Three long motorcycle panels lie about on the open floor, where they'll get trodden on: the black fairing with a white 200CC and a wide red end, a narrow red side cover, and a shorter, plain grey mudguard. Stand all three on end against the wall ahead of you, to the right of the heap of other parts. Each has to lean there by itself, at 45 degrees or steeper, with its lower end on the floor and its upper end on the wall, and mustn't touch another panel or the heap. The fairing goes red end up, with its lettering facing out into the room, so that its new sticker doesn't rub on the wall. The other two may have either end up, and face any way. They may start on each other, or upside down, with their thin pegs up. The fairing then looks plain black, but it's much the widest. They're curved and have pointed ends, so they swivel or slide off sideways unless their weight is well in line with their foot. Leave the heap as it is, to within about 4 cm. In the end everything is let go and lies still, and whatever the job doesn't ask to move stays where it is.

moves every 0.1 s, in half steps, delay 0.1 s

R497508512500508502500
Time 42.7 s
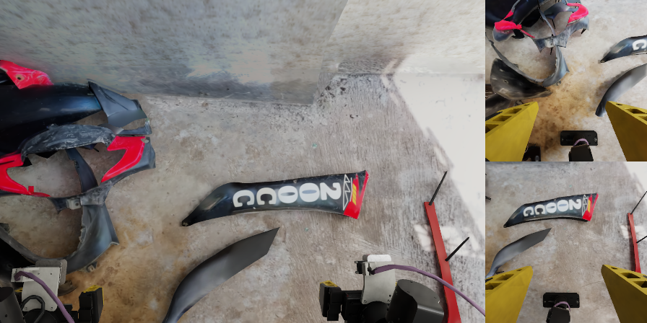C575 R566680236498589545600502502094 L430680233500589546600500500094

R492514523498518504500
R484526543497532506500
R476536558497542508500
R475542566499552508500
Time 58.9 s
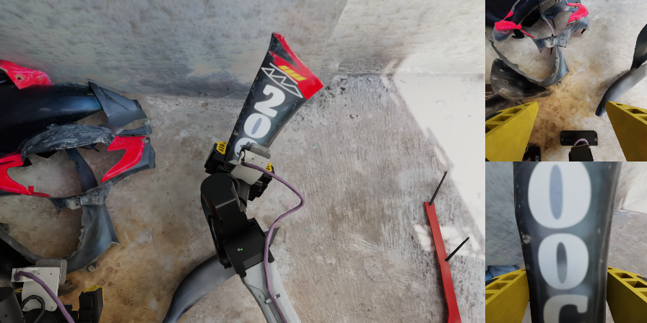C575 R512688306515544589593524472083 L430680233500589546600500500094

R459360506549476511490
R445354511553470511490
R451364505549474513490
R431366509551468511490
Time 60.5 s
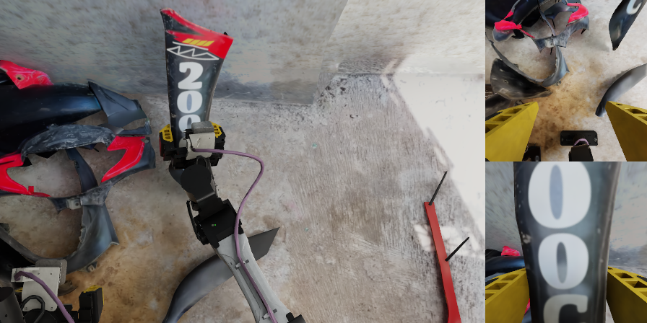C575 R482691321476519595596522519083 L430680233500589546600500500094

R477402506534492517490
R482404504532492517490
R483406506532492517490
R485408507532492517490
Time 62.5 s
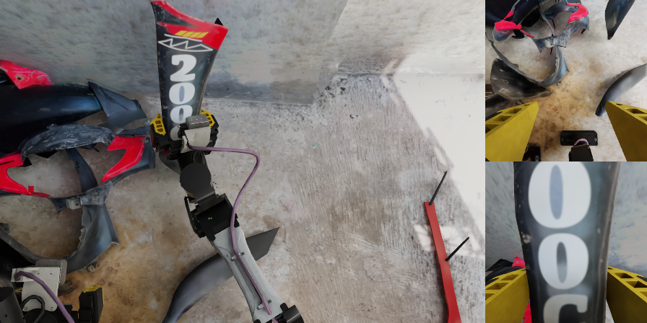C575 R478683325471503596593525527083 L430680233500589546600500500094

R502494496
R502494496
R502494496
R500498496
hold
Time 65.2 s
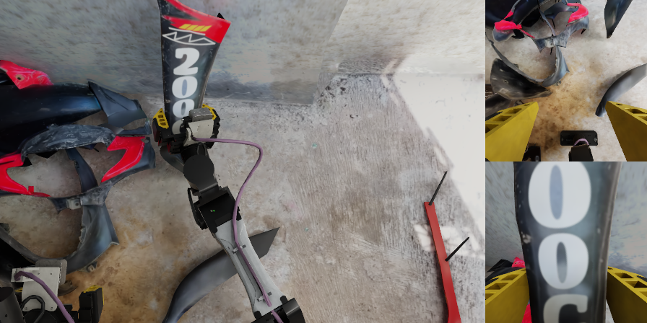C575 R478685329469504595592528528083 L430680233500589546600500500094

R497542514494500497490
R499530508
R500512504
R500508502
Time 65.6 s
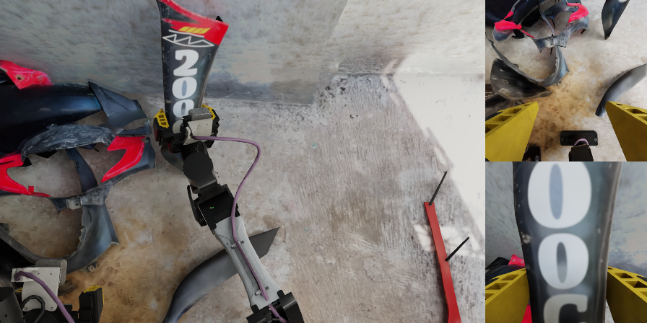C575 R478690330469506595592528528083 L430680233500589546600500500094

R500508502
R500506500
R500506500
R500506500
R500506500
R500506500
R500506500
R502506500
R500506500
R500506500
R502506500498500500514
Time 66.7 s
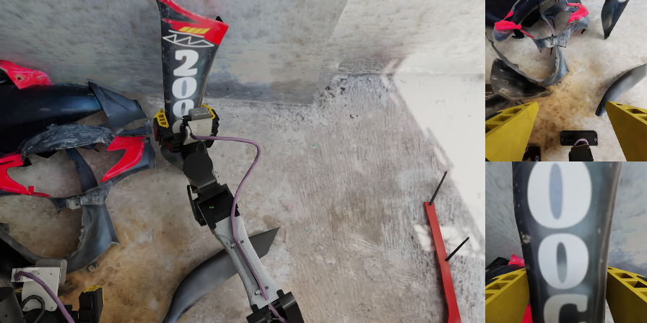C575 R478690331469506595592528528083 L430680233500589546600500500094

R500504500498500500512
R500504500498500500511
hold
R498506500
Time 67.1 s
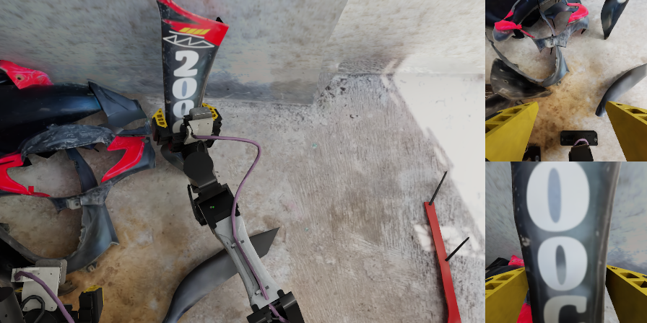C575 R478690331470506595592528528093 L430680233500589546600500500094

R498504500
R502492496502500500500
R505480492
R507476489
R510472485
R512468481
R514458475
R519436468508500503500
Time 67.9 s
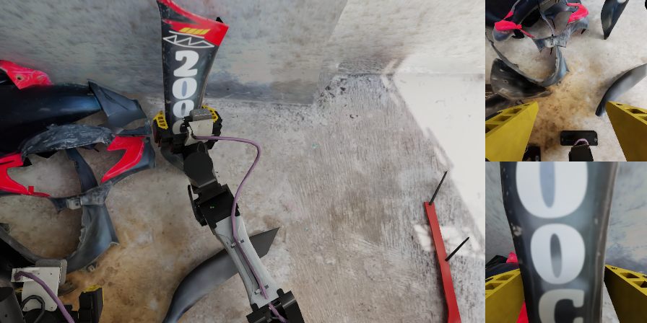C575 R478694330469510595592528527093 L430680233500589546600500500094

R524418462510500505500
R528408457512500505500
R533402453512500505500
R535402449512500505500
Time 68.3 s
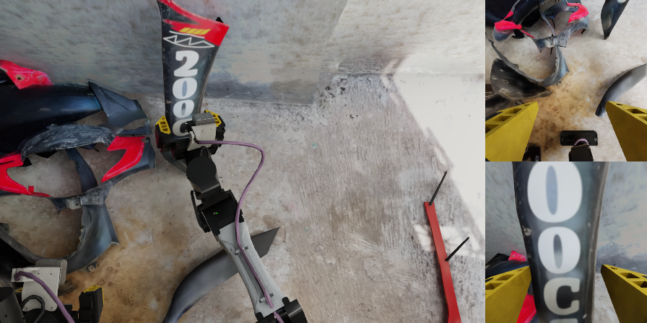C575 R481689325469511595592528527093 L430680233500589546600500500094

R535404447512500505500
R524422458512500505500
R515438471512500505500
R506456482510500503500
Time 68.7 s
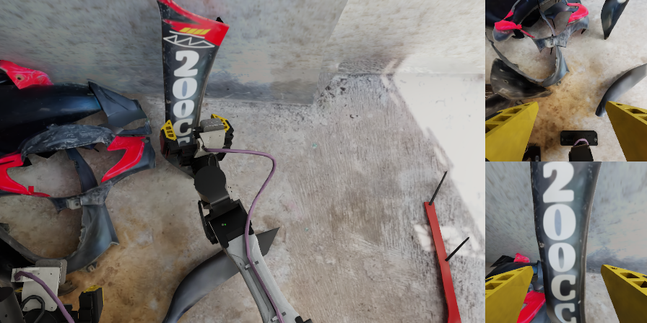C575 R485681321470508595592528527093 L430680233500589546600500500094

R505470486506500503500
R505470486506500503500
R505470486506500503500
R505468486508500503500
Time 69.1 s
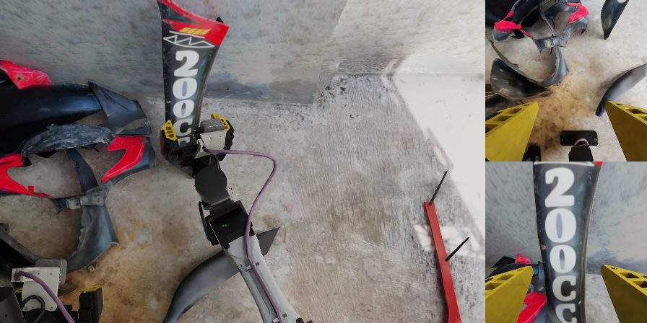C575 R485682320470509595592528527093 L430680233500589546600500500094

R503464488508500503500
R503470492508500503500
R502484498
hold
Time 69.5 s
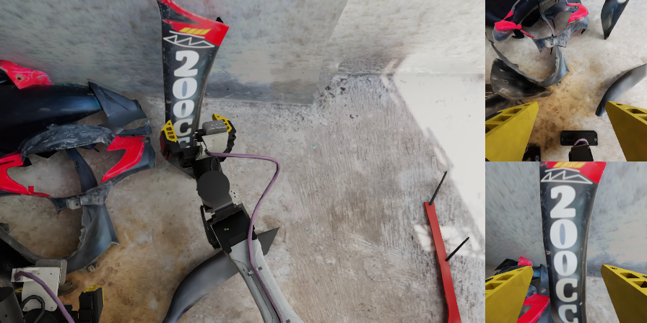C575 R486676319470504595592529528093 L430680233500589546600500500094

R500512502
R498514502
R498514502
R498512502
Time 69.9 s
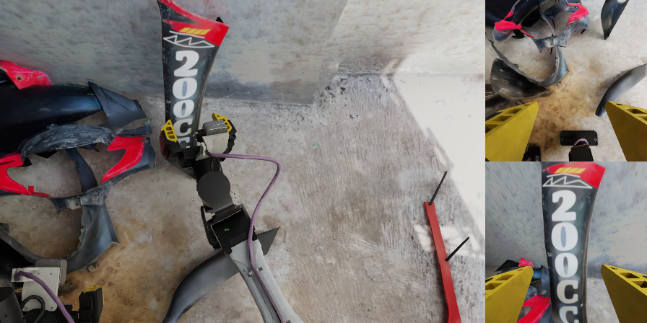C575 R486676319470504595591529528093 L430680233500589546600500500094

R500510502
R500510502
R500508502
R498508502
R500508502
R505508488 L508506503498504500500
R510508475 L516510506496508500500
R527502467495496506500 L537526510492518499500
R544470462498494516500 L559542514488526499500
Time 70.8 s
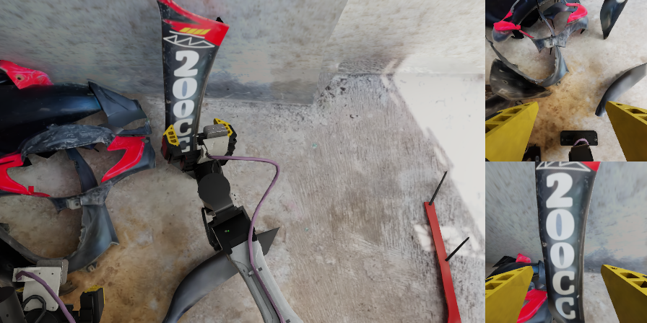C575 R487683317470509595592528527093 L431681233501589546600500498094

R547444466504494522500 L561550514486528499500
R564438466501492530500 L559550516486528501500
R568452462496488536500 L559546516488528501500
R564470460493486535500 L557544514490526501500
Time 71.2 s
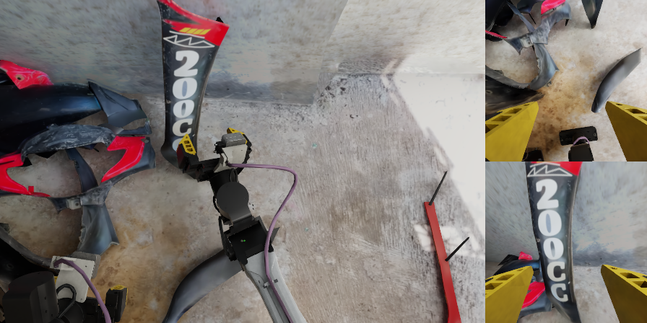C575 R496681312468511594590535527093 L441687235508592538599498483094

R562478458490484537500 L557544510490526501500
R559478454488482539500 L556544507490524499500
R553478453488480537500 L554542507490524499500
R555476451488480539500 L558544506490526499500
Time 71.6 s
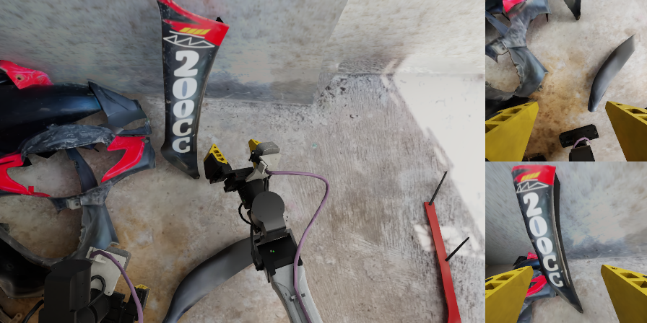C575 R509682307463513592583550526093 L451693236513594532595497470094

R555476449490480537500 L562546506488526499500
R555482447488480537500 L566546504488528497500
R556482445488480537500 L570550505488530497500
R556482445488480537500 L574554503486530497500
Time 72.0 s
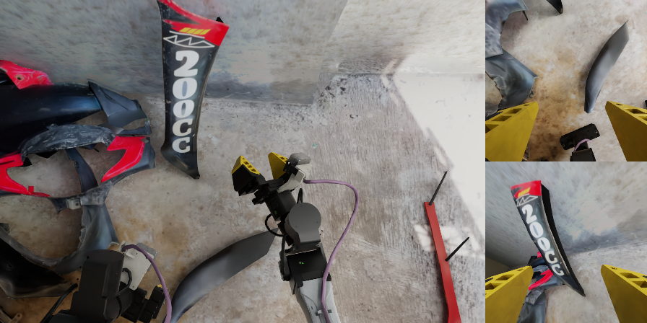C575 R523683299455514588570567525093 L461700237516596524590496456094

R554482445489478535500 L578554504486532495500
R553482447489478535500 L580556506486532495500
R551482449489478533500 L578558508486534495500
R545484450489480533500 L576556505486534497500
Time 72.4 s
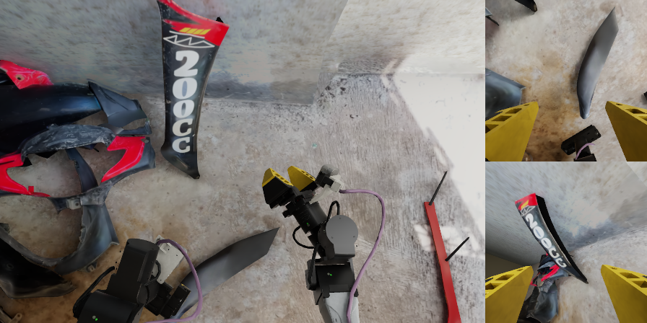C575 R534684293450513585559577523093 L471707238519597516582493444094

R545484448489480531500 L574560505486534497500
R543486448489480531500 L574560507486534497500
R547486448489480531500 L573556509488534495500
R547486446489480531500 L569556509490530495500
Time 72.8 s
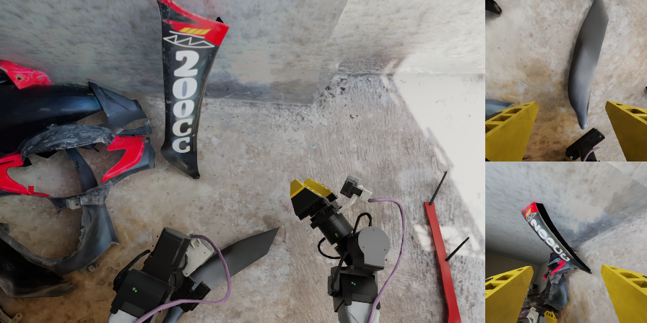C575 R545684287444511582546587519093 L482717239520598505572489431094

R541488446489480529500 L564550506492526495500
R533486449491480527500 L554542503493522493500
R523484454494482523500 L544536504495518493500
R512484463496484518500 L534526503495514493500
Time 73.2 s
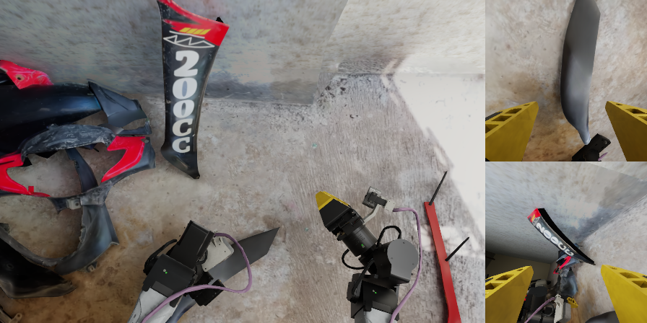C575 R555685280438508578531594515093 L491727240520598498562485423094

R507484469497486514500 L526520501496512496500
R507484473497488512500 L522516496496510496500
R509486475497490510500 L518514496496508496500
R508488477497492508500 L517516496494506495500
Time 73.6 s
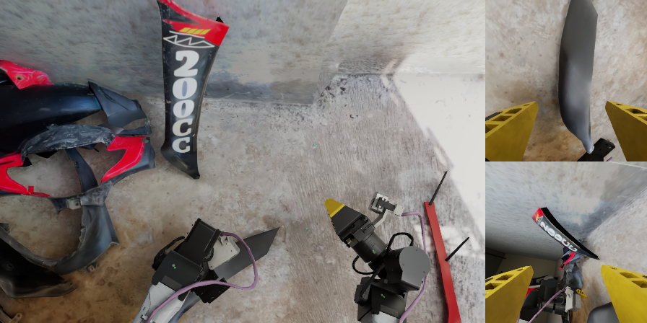C575 R558685276435506576524596513093 L493729241521598498559486421094

R506488477497492508500 L515520493494504497500
R506490478497492508500 L513522489492504497500
R506490478497494508500 L513522487492504497500
R504490482499494506500 L509522487490504499500
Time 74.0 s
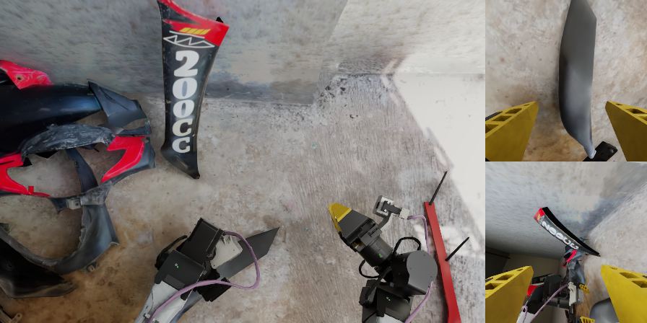C575 R560685274434505575521597512093 L495730242522598499558486420094

R499490486500496504500 L506522484490504499500
R497488490 L506520484490504499500
R495488491 L506516484490504499500
R497488494 L504514484490504499500
